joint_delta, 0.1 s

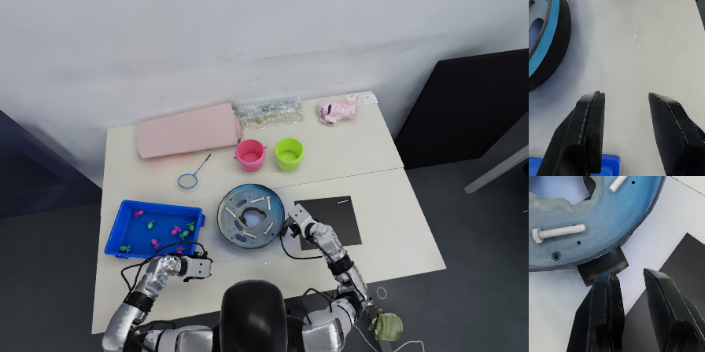R joints -37 -43 15 -10 27 65 26, 328 -132 94, 49 43 -76, 66 -75 1, 23. L joints -12 78 -17 -18 -19 1 -62, 199 149 109, 3 -61 -79, -98 15 -16, 31. Camera 40 -27 1061, 44 -2 -90, -7 -100 -2

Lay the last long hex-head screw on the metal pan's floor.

R590401473595489324612501 L500500500500500500500501
